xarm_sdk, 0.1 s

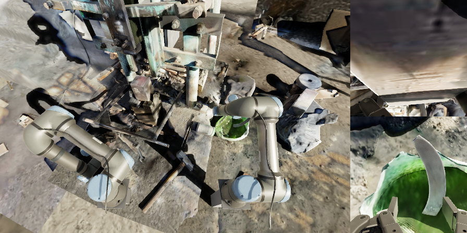R 700 -619 257, 4 -48 -88, -100 0 -4, 60. L 472 554 297, 71 -13 -69, 21 98 4, 87. Camera -125 -23 1502, 55 1 -84, 1 -100 -1
right.set_servo_cartesian([700.0, -619.3, 257.1, -177.2, -28.8, -91.6])
right.set_gripper_position(584)
left.set_servo_cartesian([472.0, 553.9, 296.8, 177.0, 46.1, 165.5])
left.set_gripper_position(842)

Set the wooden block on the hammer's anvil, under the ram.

right.set_servo_cartesian([700.0, -619.3, 257.3, -177.2, -28.8, -91.6])
right.set_gripper_position(581)
left.set_servo_cartesian([469.6, 554.0, 300.9, 177.0, 46.1, 165.5])
left.set_gripper_position(458)
